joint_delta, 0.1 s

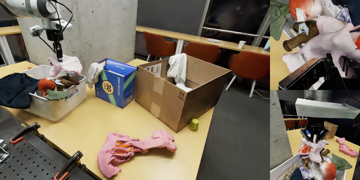R joints 24 35 4 -88 -4 122 56, 623 319 283, -1 -1 -100, 45 89 -2, 19. Camera 169 -445 612, 73 43 -52, 54 -84 7

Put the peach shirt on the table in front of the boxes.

R497455504483506467494481
